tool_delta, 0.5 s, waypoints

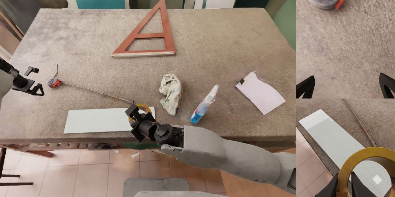R -65 588 223, -60 62 50, 64 0 77, 18. L -621 681 427, 3 100 7, 95 -1 -30, 89. Base. Head 0 61. Camera 796, 0 87 49, 100 0 0

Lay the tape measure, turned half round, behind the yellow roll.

R500500500500500500482 L500500500500500500500 B526498500 E500500
